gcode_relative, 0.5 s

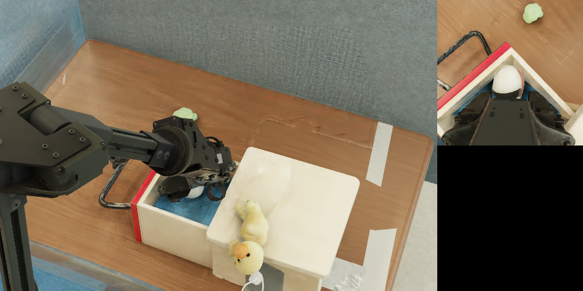R 301 -20 64, 32 30 -90, 76 -65 6, 47. Camera -190 -299 800, 58 29 -76, 44 -90 0

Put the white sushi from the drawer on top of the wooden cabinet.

G91 G1 X5.1 Y3.6 Z-1.7 A-0.3 B-0.3 C-1.2 S31.8
